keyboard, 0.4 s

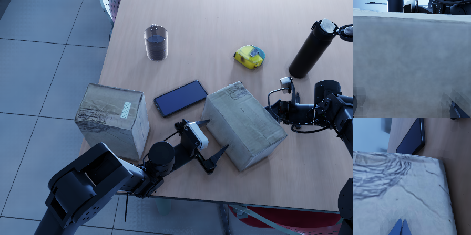R 243 680 370, -90 36 25, 40 91 14, 0. L 118 692 304, 85 -1 53, 53 1 -85, 87. Camera 758, 1 89 46, 100 -1 0

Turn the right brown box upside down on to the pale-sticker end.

R> d17 f1 s18 L> d7 r1 s25
